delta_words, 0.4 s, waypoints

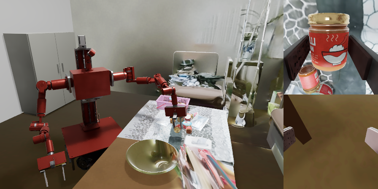R -538 914 909, 36 67 -65, -88 0 -48, 94. L 285 750 1299, 15 97 -18, -89 21 40, 49. Base. Head 74 42. Camera 847, 0 34 94, 100 0 0

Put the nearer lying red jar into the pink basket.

R up 1 tipaway 0 L up 22 tipaway 0 close 43 B500500499 E499500
